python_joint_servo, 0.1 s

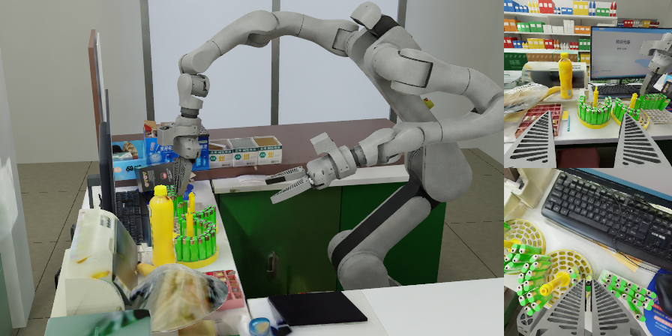R joints 57 -2 -136 -56 146 -54 -12, 597 -12 115, 16 11 -98, 49 -87 -2, 9. L joints 128 -3 -8 -164 -5 17 -6, 340 249 210, 93 -2 -36, -2 -100 1, 118. Camera 567 1780 839, -10 -93 -34, -99 11 0
right.servo_j([0.989, -0.032, -2.372, -0.974, 2.551, -0.949, -0.204])
right.gripper.move(0.009)
left.servo_j([2.237, -0.061, -0.135, -2.862, -0.092, 0.300, -0.112])
left.gripper.move(0.118)

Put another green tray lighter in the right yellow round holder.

right.servo_j([0.984, -0.030, -2.373, -0.973, 2.549, -0.951, -0.203])
right.gripper.move(0.000)
